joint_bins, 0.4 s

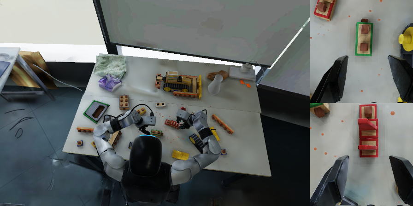R joints -61 -65 47 9 25 39 69, 327 -168 66, 16 46 -87, 94 -34 -1, 51. L joints -75 49 -57 -12 -38 55 -55, 274 17 78, -4 -52 -85, -100 5 2, 52. Camera -153 -39 1107, 51 3 -86, 7 -100 0

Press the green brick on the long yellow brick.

128 128 128 128 128 128 128 160 127 120 121 134 134 122 126 159
